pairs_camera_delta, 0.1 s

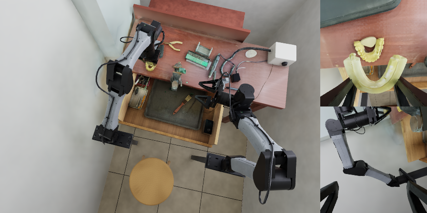R 181 -72 781, -92 -33 21, 0 53 85, 98. L -56 -249 965, 0 30 95, 95 29 -9, 57. Camera 962, 0 -25 -97

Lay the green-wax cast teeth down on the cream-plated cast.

R: position x=+1 y=+4 z=-4 rotation rx=+0.2 ry=-0.2 rz=-0.7 grip=+1 | L: position x=-5 y=-3 z=+11 rotation rx=-1.4 ry=-1.4 rz=-1.6 grip=-7
